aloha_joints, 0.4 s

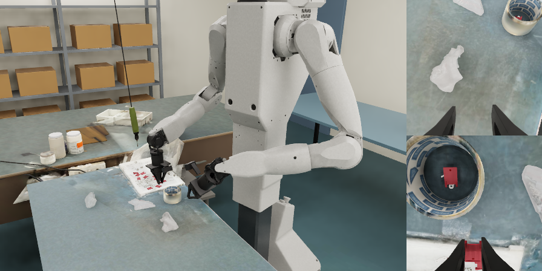R joints 26 -28 0 100 53 -13 72, 287 -360 81, 0 11 -99, 98 -19 -2, 16. L joints 10 33 -56 -100 -1 29 37, 360 -59 160, 6 -66 -75, -100 -9 -1, 34. Torso joints -65. Base. Head -55 55. Camera 1243 872 882, -67 -66 -34, -70 71 0
[0.181, 0.580, -0.981, -1.746, -0.011, 0.505, 0.640, 0.38, 0.457, -0.495, -0.008, 1.752, 0.922, -0.227, 1.262, 0.17, -0.065, 0.000, 0.000, 0.000, -0.960, 0.967]

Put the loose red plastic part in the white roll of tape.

[0.181, 0.580, -0.981, -1.746, -0.011, 0.505, 0.640, 0.38, 0.482, -0.483, 0.046, 1.796, 0.917, -0.238, 1.234, 0.00, -0.065, 0.000, 0.000, 0.000, -0.960, 0.968]
